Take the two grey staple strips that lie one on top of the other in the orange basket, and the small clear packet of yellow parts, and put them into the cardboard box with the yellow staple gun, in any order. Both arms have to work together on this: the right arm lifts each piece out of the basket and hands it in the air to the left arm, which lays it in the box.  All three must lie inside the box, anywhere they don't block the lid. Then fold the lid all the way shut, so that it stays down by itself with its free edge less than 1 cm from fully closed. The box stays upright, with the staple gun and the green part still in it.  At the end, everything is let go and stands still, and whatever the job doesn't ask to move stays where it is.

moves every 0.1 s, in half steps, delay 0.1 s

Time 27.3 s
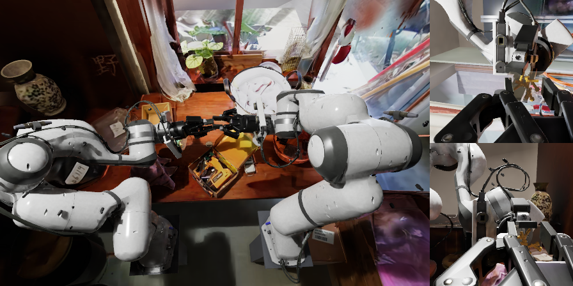C560 R502688384401484495495499600036e583609311 L505693385598479505521598501041e384632308

R502508502498500498518 L502496498
R502504502500500500511 L502506502
R500498498 L499516508499496506490
R500494498 L496516510497496508490
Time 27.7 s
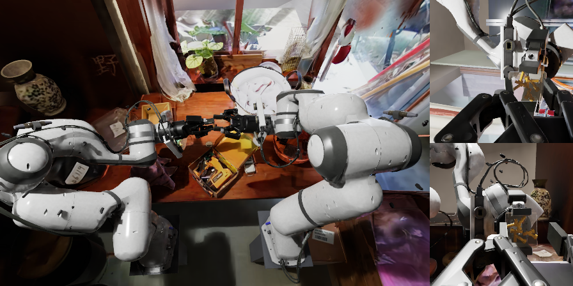C560 R502690385401486496495501600054e582609311 L506691384597476503524597502041e384632309

R500492498 L496516510497496508490
R500492498 L497514508497496506490
R500492498 L497508504
R500492498
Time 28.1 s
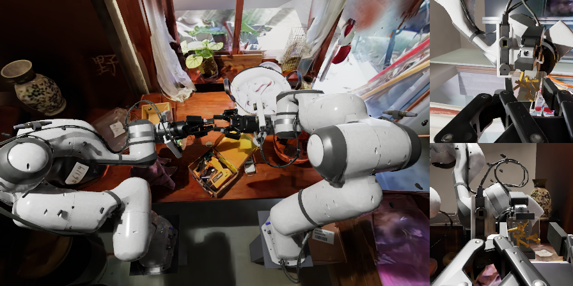C560 R502690385401486495495501600054e582609311 L505693385598479504521598501041e384632309

R500494500
hold
R504498501 L496498499
R506500501 L494500497
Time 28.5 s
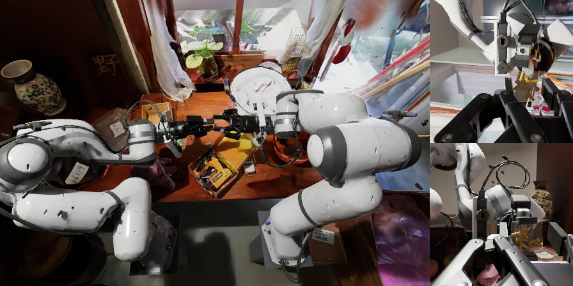C560 R502689384401485495495501600054e582609311 L505693385598479505521598501041e384632308

R520504501 L482504497
R532506502502500498500 L470508495
R550510503507496493500 L457512489503504505490
R562514503510494488500 L446518483505506509490
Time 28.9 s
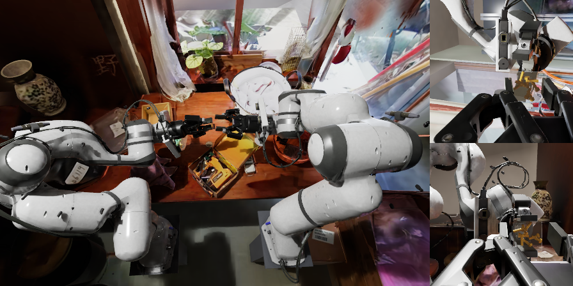C560 R505689384401485494494500600054e583609311 L503693386598480506520598501041e383632306

R564514503516488480466 L452520475509510518490
R560512502519484473466 L462522471512514526490
R553510499524480468470 L480524464514518535490
R549508498527478464480 L494532462515522543490
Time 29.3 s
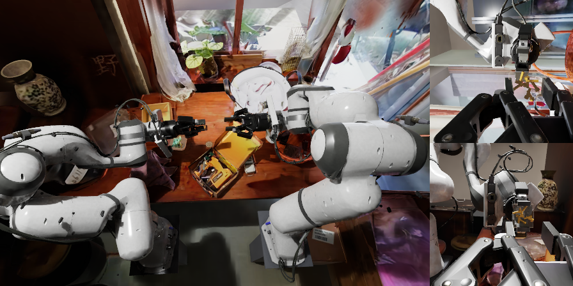C560 R516692384401498486486493599030e585609310 L495695384599489502511599506041e385630299

R547508500527478460490 L501538460514522549490
R546510502530478458500 L503546462515522553490
R548508504528478458500 L500548464515520553490
R548508504528478458500 L498548465515520553490
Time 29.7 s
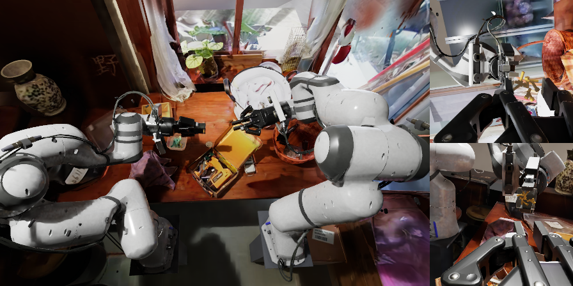C560 R524695383405519474471483594020e586609307 L496697380599512493489598516041e391624292

R546508506528480458500 L496548465513520551490
R544508506528480456500 L496546465513520551490
R544508506528480456500 L496546463513518551490
R542508503528480456500 L496546463513518551490
